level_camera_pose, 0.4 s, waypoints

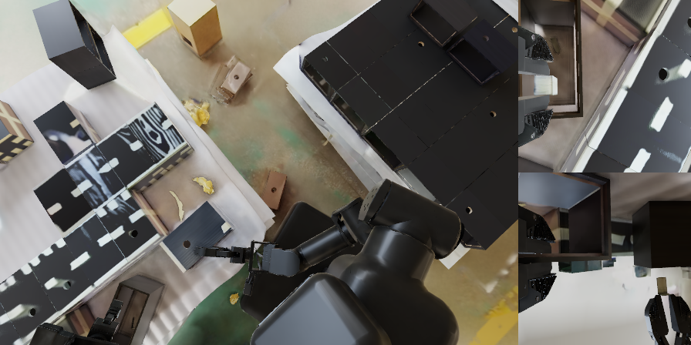R -207 950 -92, -100 0 9, 0 -100 0, 10. L -427 845 -264, -27 96 11, 35 0 94, 23. Camera 1056, 0 98 19, 100 0 0
R448737227400500509500400500010 L393711184473596511535500594023

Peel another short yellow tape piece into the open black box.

R448738227400500509500400499000 L389730179473596510532500595010
